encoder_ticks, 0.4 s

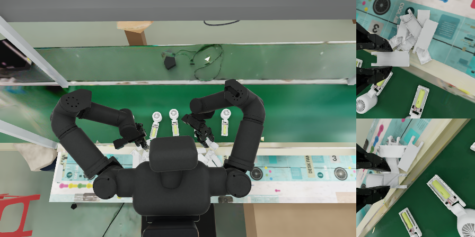R joints 73 -161 -40 -106 -156 54 -46, 242 -200 93, -26 -36 -90, 73 -68 6, 36. L joints 62 142 32 -134 -75 -36 -21, 236 179 82, -1 -9 -100, 92 40 -5, 37. Camera -36 -31 1323, 33 1 -94, 0 -100 -1
2877,222,1598,844,272,2662,1523,36,2755,3666,2407,528,1190,1641,1807,37

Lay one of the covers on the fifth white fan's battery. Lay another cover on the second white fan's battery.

2856,334,1637,829,270,2540,1478,27,2787,3651,2430,638,1325,1689,1806,26
